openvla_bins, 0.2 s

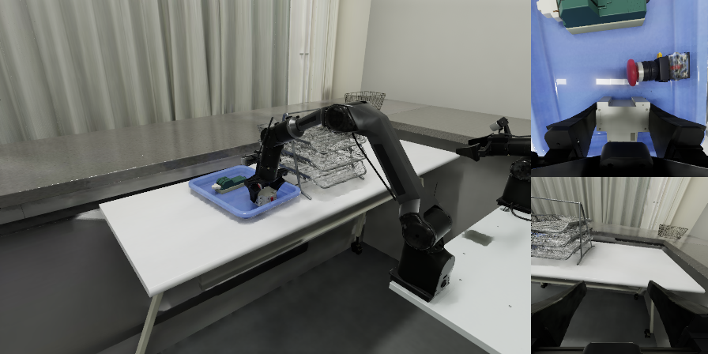R 690 -106 1066, -60 -9 79, 77 -34 54, 100. L -7 58 1012, -15 82 56, 79 -24 57, 74. Camera 472, 0 -92 -39

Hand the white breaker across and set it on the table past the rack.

128 128 128 128 128 128 255 128 128 128 129 128 128 146
